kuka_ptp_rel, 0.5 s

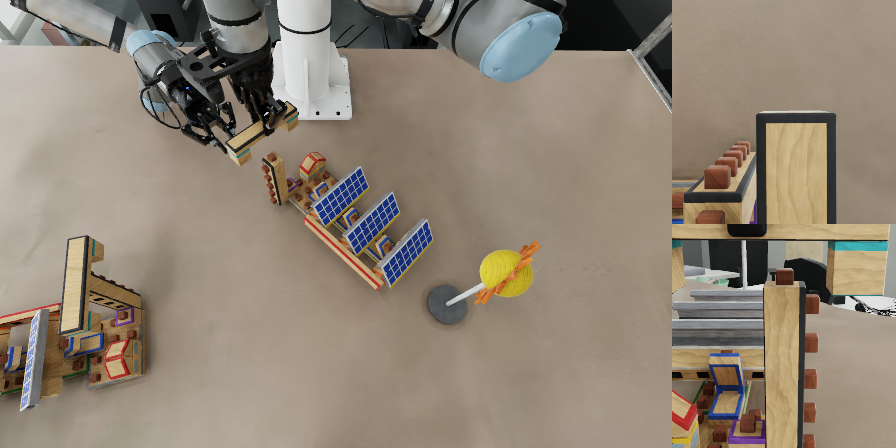R joints -4 -83 88 16 41 16, 295 -187 99, 73 61 -31, 65 -76 1, 31. L joints -24 -155 -93 -66 -105 -25, 353 -86 224, 0 0 -100, -74 -67 0, 31. Camera 800 5 697, -43 7 -90, 6 100 5

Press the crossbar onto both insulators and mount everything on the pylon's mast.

R: GRIP(30.4)
L: PTP_REL {A1 -3.08, A2 0.39, A3 2.28, A4 -2.00, A5 -2.09, A6 2.33}
L: GRIP(0.3)
